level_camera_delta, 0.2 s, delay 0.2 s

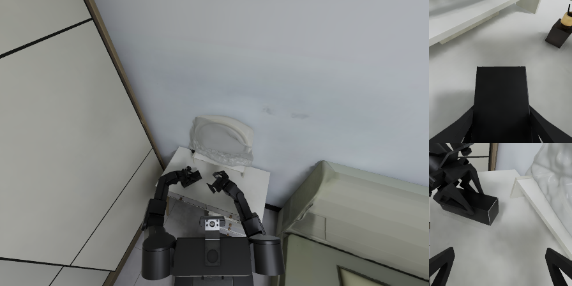R -14 1036 536, -62 47 63, 65 -14 74, 99. L -155 1119 596, 76 56 33, 42 -4 -90, 50. Camera 1206, 0 78 63, 100 1 0

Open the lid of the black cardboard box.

R447510498497483497500 L481493491503514496497
